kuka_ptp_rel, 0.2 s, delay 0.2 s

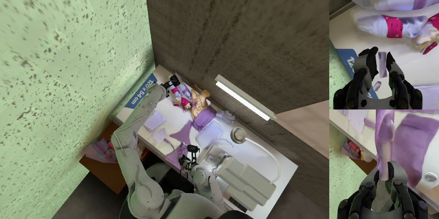R joints -77 -87 34 -103 -53 38 65, 210 177 78, 6 61 -79, 31 -76 -57, 12. L joints 40 -35 -41 -60 38 -22 -45, 531 495 86, 44 -2 -90, -39 -90 -17, 14. Camera 218 303 1330, 15 10 -98, 57 -82 0

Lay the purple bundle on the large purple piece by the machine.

R: PTP_REL {A1 -1.50, A2 0.42, A3 0.45, A4 1.48, A5 0.79, A6 -1.73, A7 -2.11}
R: GRIP(0.0)
L: PTP_REL {A1 -1.85, A2 -1.75, A3 3.64, A4 6.31, A5 10.75, A6 -3.39, A7 10.77}
L: GRIP(0.0)
